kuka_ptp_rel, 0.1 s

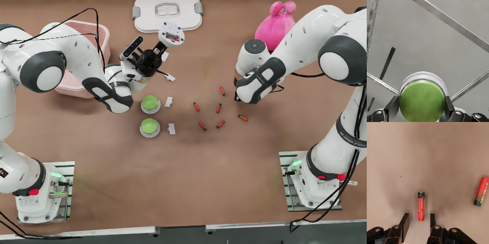R joints 35 13 0 -152 -1 166 148, 335 -281 12, 0 0 -100, -93 37 0, 31. L joints -40 36 -4 -126 -145 46 132, 344 5 412, 1 -50 87, -84 46 27, 67. Camera -272 -23 1195, 39 -1 -92, -5 -100 -1

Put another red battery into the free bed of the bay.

R: GRIP(31.1)
L: GRIP(27.5)
